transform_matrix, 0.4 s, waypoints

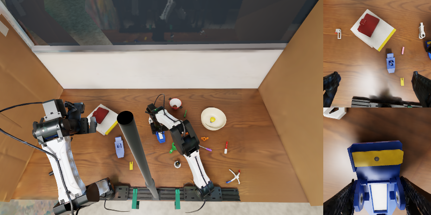R 373 -12 26, 2 0 -100, 27 -96 1, 62. L 244 322 366, 52 4 -86, 8 -100 1, 97. Camera -91 -44 1017, 55 2 -83, 1 -100 -1
right matrix: 0.963 0.270 0.018 0.373 0.270 -0.963 -0.003 -0.012 0.016 0.008 -1.000 0.026; gripper: 0.062
left matrix: 0.853 0.080 0.515 0.244 0.071 -0.997 0.037 0.322 0.516 0.005 -0.856 0.366; gripper: 0.097

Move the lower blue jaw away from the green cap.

right matrix: 0.962 0.272 -0.002 0.371 0.272 -0.962 -0.012 -0.015 -0.005 0.011 -1.000 0.009; gripper: 0.022
left matrix: 0.851 0.080 0.519 0.244 0.071 -0.997 0.037 0.322 0.520 0.005 -0.854 0.365
